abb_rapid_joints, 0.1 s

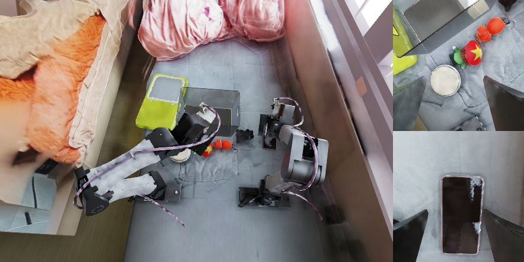R joints -11 84 36 -5 -4 -6, 314 -286 31, 59 -5 -80, -8 -100 0, 86. L joints -53 52 52 -47 -19 -7, 183 70 201, 65 -32 -69, -57 -81 -15, 87. Camera -195 39 940, 48 3 -88, 5 -100 -1
T_ROB_R: MoveAbsJ [-11.4,84.4,36.1,-5.2,-4.2,-5.6], vmax, fine, tool0;
T_ROB_R: g_MoveTo 85.6;
T_ROB_L: MoveAbsJ [-53.3,52.3,51.8,-46.5,-19.0,-7.2], vmax, fine, tool0;
T_ROB_L: g_MoveTo 87.0;

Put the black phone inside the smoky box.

T_ROB_R: MoveAbsJ [-12.2,84.5,35.1,-4.5,-4.2,-6.1], vmax, fine, tool0;
T_ROB_R: g_MoveTo 86.8;
